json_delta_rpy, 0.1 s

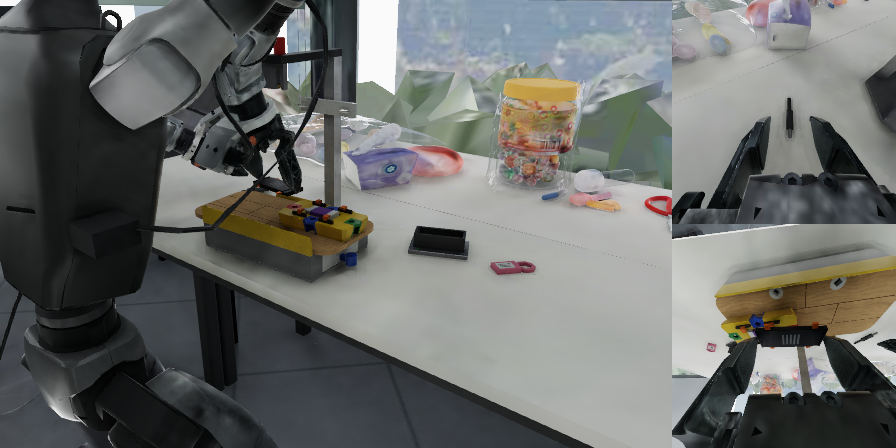R 213 -79 125, 38 -1 -93, 5 100 1, 70. L 374 188 51, 71 -47 -53, -55 -83 0, 43. Camera -289 -607 359, 71 59 -38, 64 -77 0

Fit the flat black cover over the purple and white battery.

{"right": {"position": {"x": 4.2, "y": -2.9, "z": -2.2}, "rotation": {"roll": -0.1, "pitch": 0.1, "yaw": 0.9}, "grip": 0.34}, "left": {"grip": 0.51}}
